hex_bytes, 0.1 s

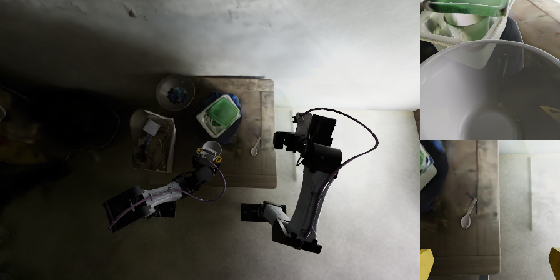R 287 747 209, 2 89 46, 100 0 -5, 94. L -18 968 196, 37 47 80, 91 1 -42, 73. Camera 1050, -2 96 26, 100 2 0

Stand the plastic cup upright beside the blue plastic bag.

8008008008008008000007FA88083C7C58988143DF
